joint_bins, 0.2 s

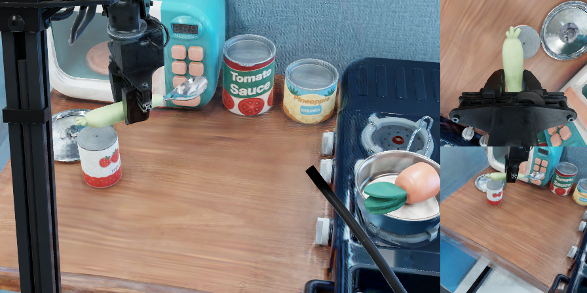R joints 10 23 1 2 64 59, 365 72 100, -3 1 -100, 76 65 -2, 21. Camera -208 -164 590, 72 17 -67, 23 -97 0

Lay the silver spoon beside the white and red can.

135 118 143 128 122 107 0
